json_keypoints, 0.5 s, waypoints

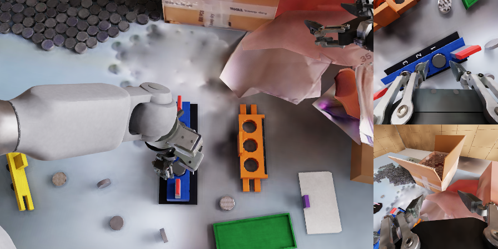R 547 -333 310, 80 21 -56, 26 -97 1, 88. L 354 19 55, -12 -13 -98, -77 64 1, 53. Camera 118 44 1002, 34 -7 -94, -20 -98 0
{"right": {"points": [450.8, -358.1, 376.8, 533.0, -280.6, 309.1, 561.1, -385.1, 310.1]}, "left": {"points": [368.4, 35.3, 173.4, 326.0, 42.9, 55.6, 382.0, -4.1, 55.1]}}

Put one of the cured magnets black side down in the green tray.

{"right": {"points": [366.6, -328.2, 354.3, 453.3, -250.6, 306.8, 488.0, -314.2, 324.8]}, "left": {"points": [367.7, 35.3, 183.9, 346.5, 25.8, 65.8, 361.8, 13.0, 65.7]}}
